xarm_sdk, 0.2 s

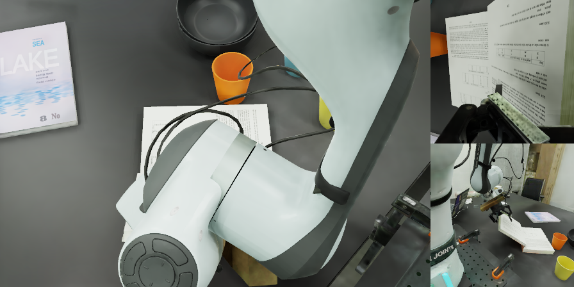R 419 129 119, 33 -49 -80, -58 57 -59, 66. Camera 152 389 823, 40 -42 -81, -72 -70 0
arm.set_servo_cartesian([418.9, 129.0, 119.4, -143.9, -5.7, -138.5])
arm.set_gripper_position(639)

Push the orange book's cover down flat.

arm.set_servo_cartesian([442.9, 152.4, 90.5, -137.9, -4.5, -137.5])
arm.set_gripper_position(632)
